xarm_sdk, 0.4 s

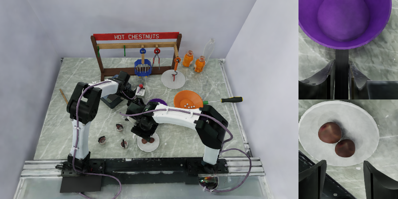R 148 -19 67, 5 10 -99, 87 -49 0, 46. L 339 18 42, -20 -85 -50, -97 23 0, 16. Camera -175 17 953, 52 -4 -85, -2 -100 3
right.set_servo_cartesian([147.9, -18.6, 67.3, -179.8, -6.4, 60.5])
right.set_gripper_position(443)
left.set_servo_cartesian([339.0, 17.8, 41.8, 179.9, -60.2, -103.0])
left.set_gripper_position(152)

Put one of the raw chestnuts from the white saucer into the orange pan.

right.set_servo_cartesian([142.8, -22.7, 36.3, -180.0, -6.5, 64.7])
right.set_gripper_position(441)
left.set_servo_cartesian([339.6, 16.9, 43.9, 180.2, -60.4, -103.3])
left.set_gripper_position(0)
